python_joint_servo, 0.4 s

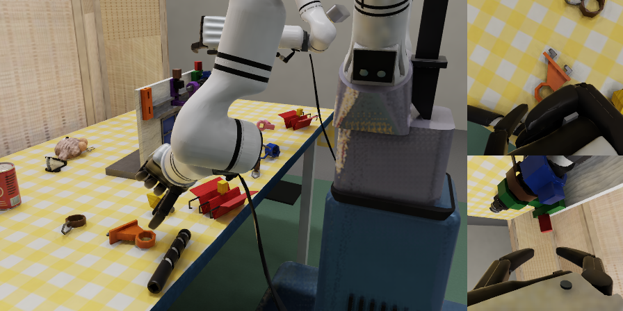R joints 85 -88 -16 -117 -31 110 -93, 462 -123 265, 74 -43 -51, 59 78 20, 27, tips -7 75 133, -6 125 140, -14 89 85, -32 88 81, -51 93 79. L joints -20 -71 3 -67 125 64 31, 308 374 48, 28 23 -93, 44 -89 -9, 40, tips 13 65 135, 15 127 142, 20 86 84, 37 87 77, 55 94 72. Camera -49 878 391, 36 -86 -35, -92 -39 0
right.servo_j([1.488, -1.528, -0.285, -2.043, -0.542, 1.922, -1.626])
right.gripper.move(0.027)
right.move_thumb(-0.007, 0.075, 0.133)
right.move_index(-0.006, 0.125, 0.140)
right.move_middle(-0.014, 0.089, 0.085)
right.move_ring(-0.032, 0.088, 0.081)
right.move_little(-0.051, 0.093, 0.079)
left.servo_j([-0.344, -1.231, 0.052, -1.167, 2.182, 1.114, 0.540])
left.gripper.move(0.040)
left.move_thumb(0.013, 0.065, 0.135)
left.move_index(0.015, 0.127, 0.142)
left.move_middle(0.020, 0.086, 0.084)
left.move_ring(0.037, 0.087, 0.077)
left.move_little(0.055, 0.094, 0.072)

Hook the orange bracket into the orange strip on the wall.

right.gripper.move(0.033)
left.servo_j([-0.354, -1.259, 0.074, -1.077, 2.222, 1.182, 0.493])
left.gripper.move(0.049)
left.move_thumb(0.013, 0.064, 0.135)
left.move_little(0.056, 0.094, 0.073)
